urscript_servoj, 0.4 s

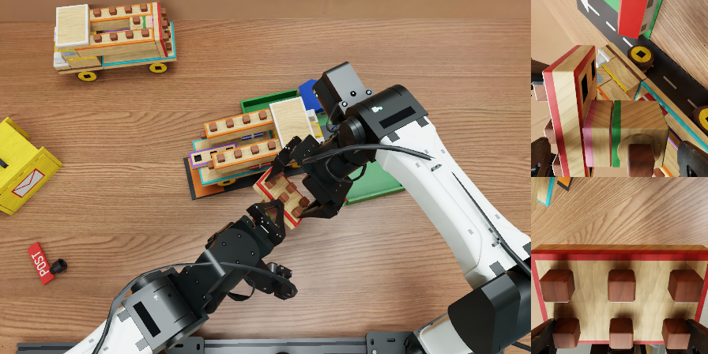R joints 27 100 91 -77 -40 69, 246 -3 217, -22 60 -77, -68 -66 -32, 77. L joints -53 52 35 -20 -17 100, 216 38 196, 70 -45 -56, -22 60 -77, 79. Camera 31 40 899, 34 -1 -94, -2 -100 0
servoj([0.4793, 1.7435, 1.5884, -1.3400, -0.6933, 1.1972]) # right
rq_move(46) # right
servoj([-0.9281, 0.9055, 0.6192, -0.3432, -0.2954, 1.7510]) # left
rq_move(41) # left

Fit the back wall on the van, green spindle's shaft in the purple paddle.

servoj([0.4791, 1.7426, 1.5886, -1.3406, -0.6925, 1.1930]) # right
rq_move(158) # right
servoj([-0.9091, 0.9411, 0.6110, -0.2999, -0.2816, 1.7653]) # left
